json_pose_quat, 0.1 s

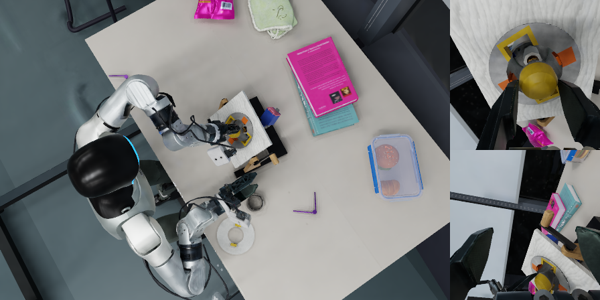R 307 -165 216, 100 3 2, 2 -17 -99, 83. L 341 0 162, 66 -6 -75, -71 28 -65, 38. Camera 157 -260 1229, 12 20 -97, 85 -53 0
{"right": {"position": [0.307, -0.165, 0.216], "rotation": [0.468, -0.544, 0.443, -0.538], "gripper": 0.083}, "left": {"position": [0.341, 0.000, 0.162], "rotation": [0.265, -0.552, 0.754, -0.236], "gripper": 0.038}}

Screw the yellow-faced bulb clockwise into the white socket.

{"left": {"position": [0.346, -0.001, 0.159], "rotation": [0.267, -0.552, 0.753, -0.238], "gripper": 0.026}}
